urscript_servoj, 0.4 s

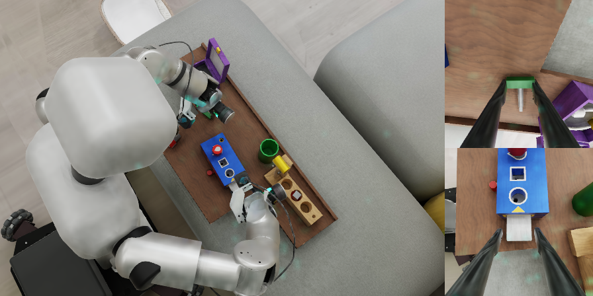R joints -89 -49 126 3 55 25 -7, 258 -116 101, 4 67 -74, 100 -5 1, 40. L joints -91 19 -133 31 19 -35 -28, 301 123 59, 0 0 -100, -28 96 0, 31. Camera 101 -280 1145, 16 26 -95, 85 -53 0
servoj([-1.5620, -0.8502, 2.2047, 0.0471, 0.9580, 0.4314, -0.1183]) # right
rq_move(9) # right
servoj([-1.5927, 0.3242, -2.3159, 0.5483, 0.3362, -0.6097, -0.4889]) # left
rq_move(62) # left

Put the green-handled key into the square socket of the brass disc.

rq_move(0) # right
servoj([-1.6754, 0.4365, -2.2540, 0.3816, 0.2487, -0.6466, -0.4304]) # left
rq_move(255) # left
